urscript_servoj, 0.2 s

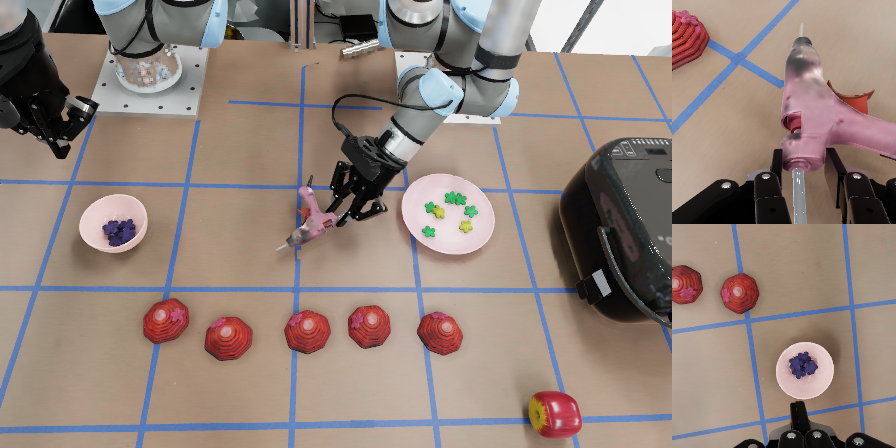R joints 86 -92 90 -92 -94 1, 501 -295 354, 2 -8 -100, -10 -99 8, 0. L joints -94 -108 -146 12 59 44, 418 75 58, 36 -53 -77, -83 -56 0, 32. Camera 857 11 802, -49 7 -87, 2 100 7
servoj([1.4935, -1.5993, 1.5789, -1.5970, -1.6361, 0.0172]) # right
rq_move(255) # right
servoj([-1.6442, -1.8788, -2.5439, 0.2049, 1.0371, 0.7686]) # left
rq_move(161) # left

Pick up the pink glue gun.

servoj([-1.5577, -1.6233, -2.5252, -0.1171, 0.9967, 0.8593]) # left
rq_move(255) # left
